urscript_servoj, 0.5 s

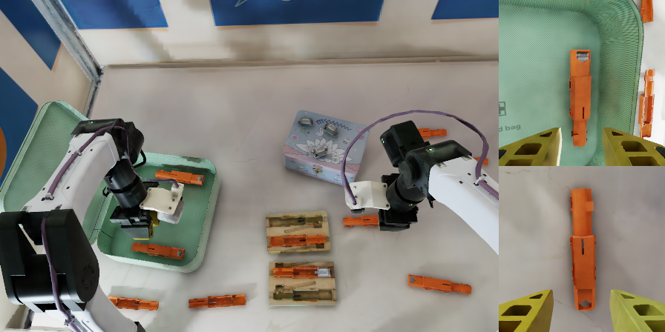R joints 18 100 71 -57 -8 -72, 304 -183 65, 1 15 -99, 100 2 2, 36. L joints 4 105 80 -87 8 100, 248 301 95, -37 -16 -91, -93 9 36, 26. Camera 11 7 856, 45 11 -89, 5 -99 -10
servoj([0.3218, 1.7397, 1.2352, -0.9900, -0.1355, -1.2576]) # right
rq_move(155) # right
servoj([0.0721, 1.8412, 1.3946, -1.5158, 0.1329, 1.7487]) # left
rq_move(182) # left

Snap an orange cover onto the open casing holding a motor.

servoj([0.3232, 1.7861, 1.2360, -0.9641, -0.1854, -1.2882]) # right
rq_move(154) # right
rq_move(184) # left
